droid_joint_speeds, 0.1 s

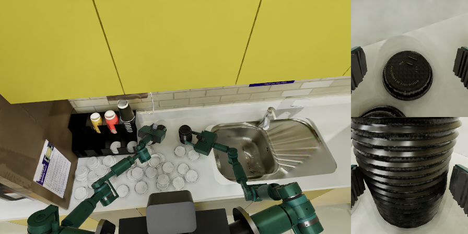R joints -78 87 106 -56 87 54 -105, 586 -144 51, 55 79 -26, 82 -57 0, 77. L joints 39 96 -37 -38 2 34 -50, 669 56 79, 74 -34 -58, -42 -91 0, 80. Camera -96 -13 1300, 57 -3 -82, -9 -100 -2

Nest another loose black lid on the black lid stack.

[0.00, 0.00, 0.00, 0.00, 0.00, 0.00, 0.00, 0.07, -0.01, 0.02, 0.00, 0.04, 0.00, -0.02, -0.01, 0.00]
